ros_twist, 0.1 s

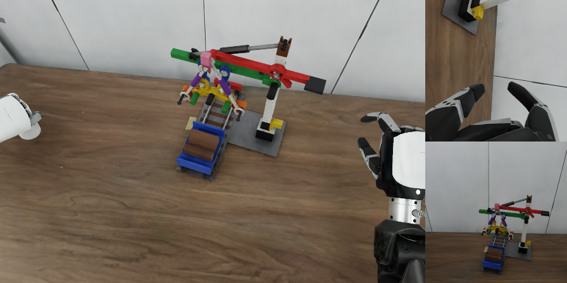R 528 -302 188, 75 27 -60, 61 6 79, 30, tips -9 130 178, -6 181 173, -12 129 110, -34 125 105, -51 127 109. L 549 486 57, 50 38 -78, 41 -90 -18, 48, tips 55 122 171, 51 191 164, 41 132 105, 62 128 97, 78 128 96. Camera 170 -50 759, 46 6 -88, 12 -99 -1

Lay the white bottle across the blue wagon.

right_twist: {linear: {x: 0.000, y: 0.000, z: 0.000}, angular: {x: 0.00, y: 0.00, z: 0.00}}
right_gripper: {position: 0.033}
right_thumb: {thumb_x: 0.000, thumb_y: 0.000, thumb_z: 0.000}
right_index: {index_x: 0.000, index_y: 0.000, index_z: 0.000}
right_middle: {middle_x: 0.000, middle_y: 0.000, middle_z: 0.000}
right_ring: {ring_x: 0.000, ring_y: 0.000, ring_z: 0.000}
right_little: {little_x: 0.000, little_y: 0.000, little_z: 0.000}
left_twist: {linear: {x: 0.002, y: -0.002, z: -0.013}, angular: {x: 0.00, y: 0.00, z: 0.00}}
left_gripper: {position: 0.001}
left_thumb: {thumb_x: 0.000, thumb_y: 0.000, thumb_z: 0.000}
left_index: {index_x: 0.000, index_y: 0.000, index_z: 0.000}
left_middle: {middle_x: 0.000, middle_y: 0.000, middle_z: 0.000}
left_ring: {ring_x: 0.000, ring_y: 0.000, ring_z: 0.000}
left_little: {little_x: 0.000, little_y: 0.000, little_z: 0.000}
